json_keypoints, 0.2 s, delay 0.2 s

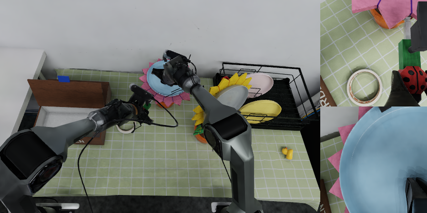R 506 -92 188, 41 4 -91, -29 -94 -17, 0. L 369 10 164, 42 -29 -86, -57 -82 0, 29. Camera 5 -2 893, 47 -7 -88, -1 -100 8
{"right": {"points": [456.5, -95.9, 297.5, 509.2, -82.3, 190.1, 503.5, -101.1, 186.7]}, "left": {"points": [319.0, 44.4, 266.8, 355.3, -10.7, 163.7, 383.5, 29.8, 163.8]}}

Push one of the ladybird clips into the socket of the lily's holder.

{"right": {"points": [449.8, -95.4, 275.7, 493.8, -85.1, 164.2, 487.8, -104.1, 161.8]}, "left": {"points": [325.9, 38.9, 267.9, 366.1, -10.8, 164.8, 386.7, 19.0, 164.8]}}
